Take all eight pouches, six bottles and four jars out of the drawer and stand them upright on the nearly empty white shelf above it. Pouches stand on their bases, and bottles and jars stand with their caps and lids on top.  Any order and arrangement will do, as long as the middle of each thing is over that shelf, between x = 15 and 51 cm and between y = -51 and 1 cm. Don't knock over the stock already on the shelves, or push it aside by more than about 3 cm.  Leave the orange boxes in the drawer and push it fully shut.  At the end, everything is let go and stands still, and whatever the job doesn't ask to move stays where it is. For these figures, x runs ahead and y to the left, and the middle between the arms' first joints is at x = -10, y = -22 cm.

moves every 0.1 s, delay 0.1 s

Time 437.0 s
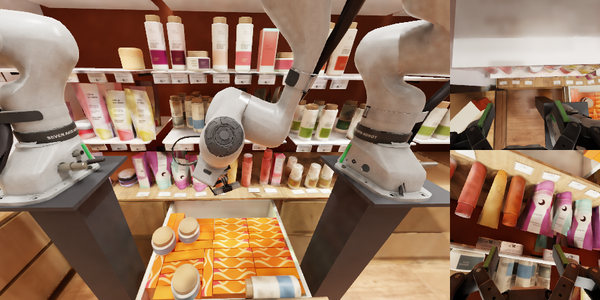C528 R493583380488566574408521467086e557438331 L326476390500587549600498503091e404465281

R539517468487485494500
R538518466486485494500
R536518466486485494500
R536519465486485494500
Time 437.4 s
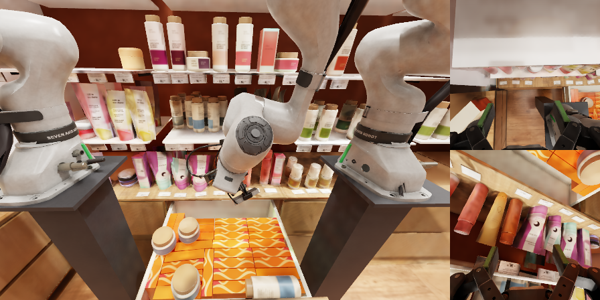C528 R501592371483575563415521452086e557438331 L326476390500587549600498503091e404465281

R535521464487485494500
R534523464487485494500
R533527463487486494500
R531531463488486493500
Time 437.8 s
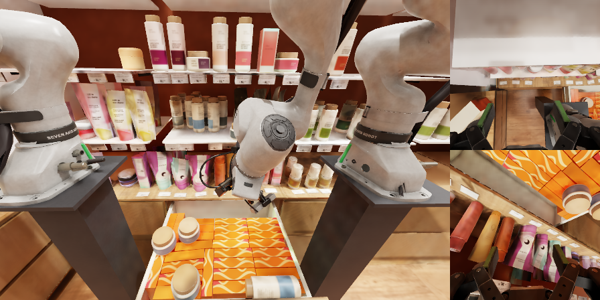C528 R508598361479584550423518438086e557439330 L326476390500587549600498503091e404465281

R530533463488486493500
R523526471491489494500
R519527470491489495500
R516528467490488495500
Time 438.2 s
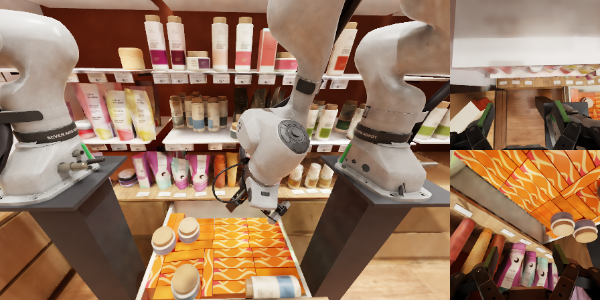C528 R514606353479589540431515429086e554443329 L326476390500587549600498503091e404465281

R517532462489487494500e483522504
R516527469491490494500
R515528469490490494500
R514529467490490494500
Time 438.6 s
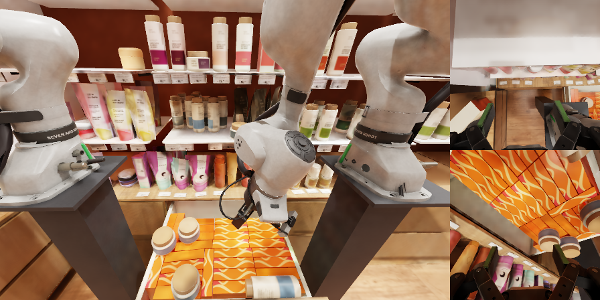C528 R517614343478593530439511421086e550449329 L326476390500587549600498503091e404465281

R514531462488489493500
R513526468490491494500
R514528467489489493500
R516529466488487492500
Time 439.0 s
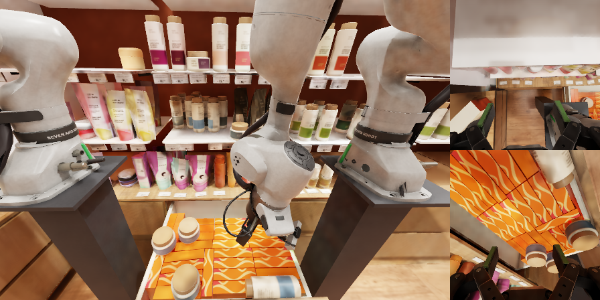C528 R518622334480596520447506415086e545455332 L326476390500587549600498503091e404465281

R516527468487487492500
R518528470485485491500e477531539
R520528473483483490500
R522526476481481489500
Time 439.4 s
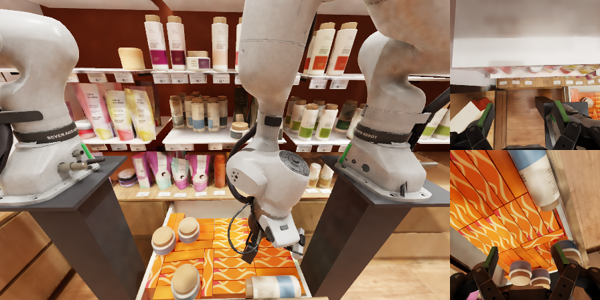C528 R521630325484599505460498408086e540464341 L326476390500587549600498503091e404465281

R523525479480480488500
R524523482480479488500
R524521484480478489500
R520515487485482492500e494537548
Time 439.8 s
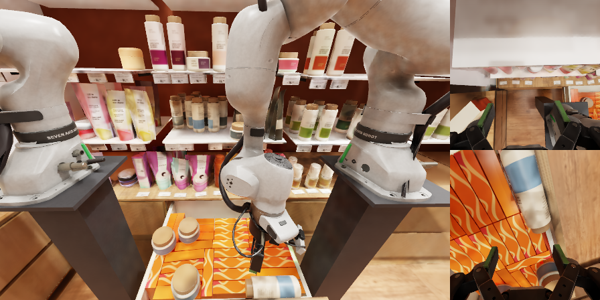C528 R526637321495599485475484405086e535474357 L326476390500587549600498503091e404465281

R519512487486483493500
R520509488487483494500
R519506487487484493500
R516503488489487495500
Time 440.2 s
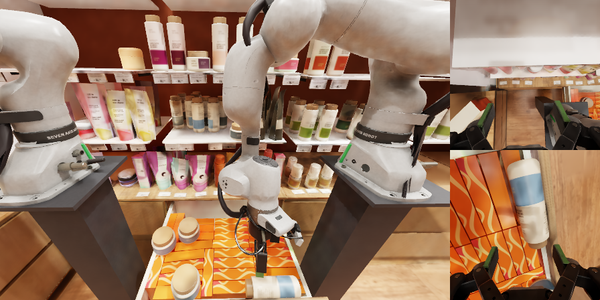C528 R530641320503596473485474405086e534484368 L326476390500587549600498503091e404465281

R514502489490487496500
R515501490490487496500
R516501491490487496500
R516502492490487496500
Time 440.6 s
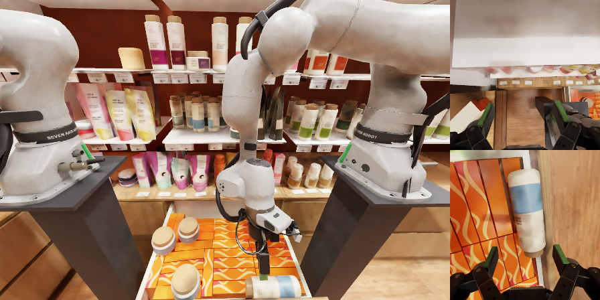C528 R532643318509594467492467406086e535491371 L326476390500587549600498503091e404465281

R516502493490487496500
R514501494492490497500
R511499495494492498500e501508501
R510497495496494499500e500503499
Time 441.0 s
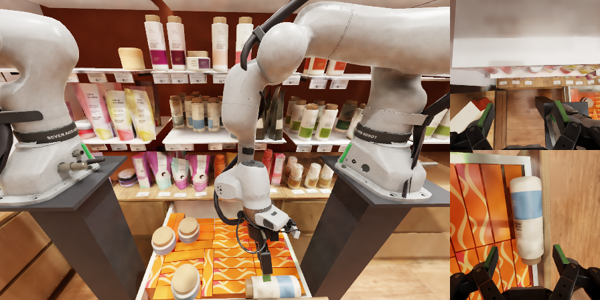C528 R533645318513591462497462408086e535496372 L326476390500587549600498503091e404465281

R510495496497494499500
R512494498498495498500
R513493497498495498500
R511494497499496498500
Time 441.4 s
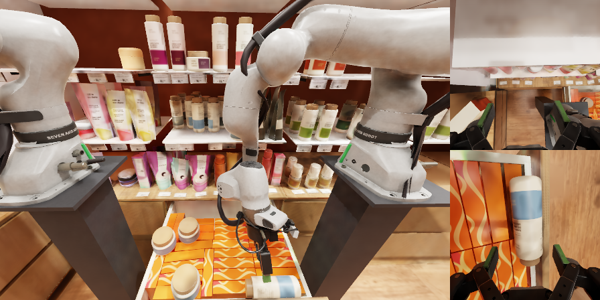C528 R533644317515590460499459409086e535497373 L326476390500587549600498503091e404465281

R508496499
R505497500
R502497501
R499497502
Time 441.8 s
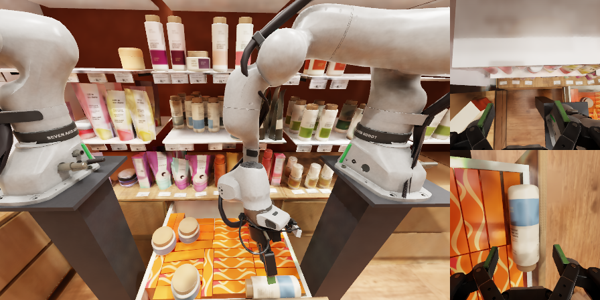C528 R536644316517590460501459409086e535497372 L326476390500587549600498503091e404465281

R498497503
R498497503
R498496502
R498496501
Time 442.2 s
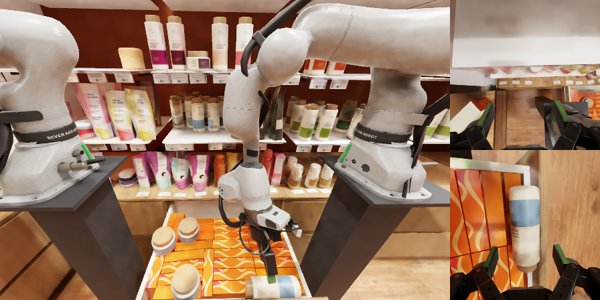C528 R536644316517590460501459409086e535497371 L326476390500587549600498503091e404465281

R499497500
hold
hold
hold
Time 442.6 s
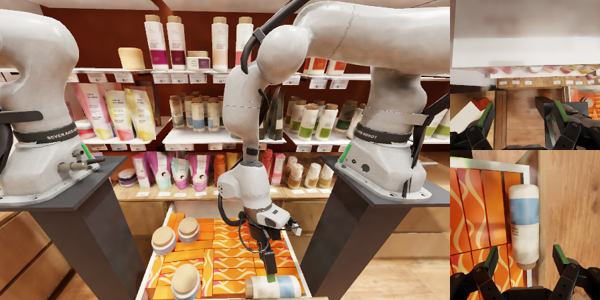C528 R536643317517590460501459409086e535496371 L326476390500587549600498503091e404465281

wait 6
R499511496
R499521492
R499521492
R500527488
R500530487
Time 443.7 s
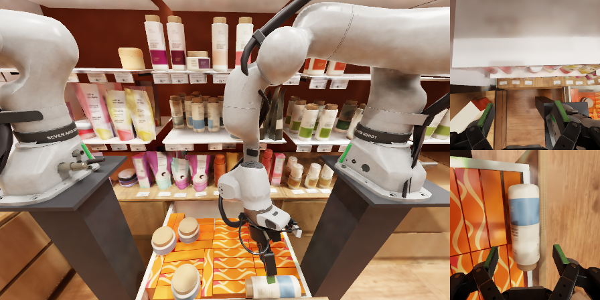C528 R536645316516590460500460408086e535498371 L326476390500587549600498503091e404465281

R499531487
R499527489
R499525491
R499522492
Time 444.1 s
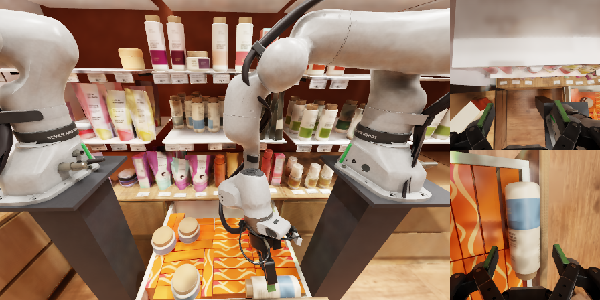C528 R536650313516590460500460408086e536502369 L326476390500587549600498503091e404465281

R499521493
R499520493
R500520492
R501520492
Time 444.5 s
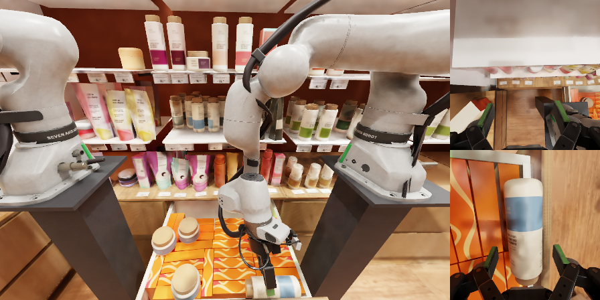C528 R535653312516591461501460408086e536505367 L326476390500587549600498503091e404465281

R501518492
R502515494
R502512495
R502510496
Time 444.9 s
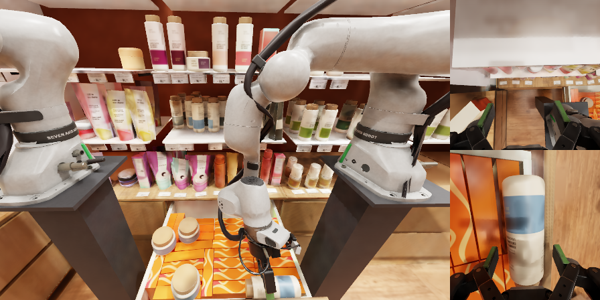C528 R535655311515591461501460408086e536508366 L326476390500587549600498503091e404465281

R502509497
R502508497
R501508497
R500506497
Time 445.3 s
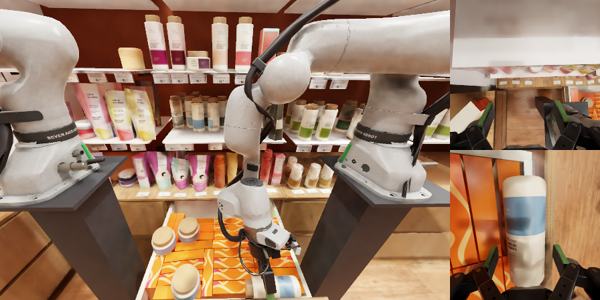C528 R535657311516590460501460409086e537509365 L326476390500587549600498503091e404465281

R499504498
R499501499
hold
R499498501
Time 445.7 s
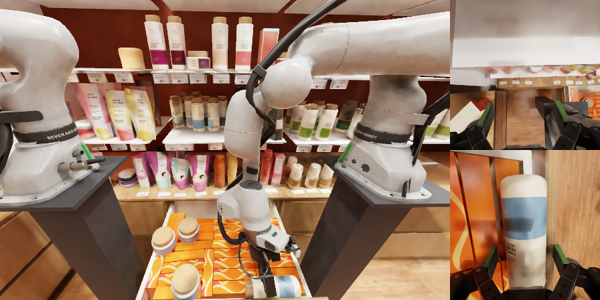C528 R535658310517590460501459409086e537511364 L326476390500587549600498503091e404465281

R499498501
R500498501
R500498501
R500498501
R500498501
R500498501
R500498501
R500498501
R500498501
R500498501
R500498501
R500498501
R500498501
R500498501
R501498501500500500460
R501498501500500500460
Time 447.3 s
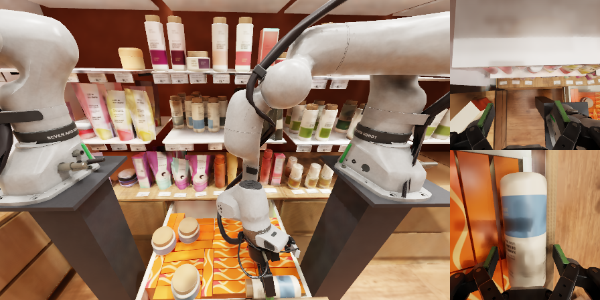C528 R535658310517590460501459409086e537511364 L326476390500587549600498503091e404465281

R501499501500500500460
R501500501500500500460
R501503501501500501460
R503503496500500501460
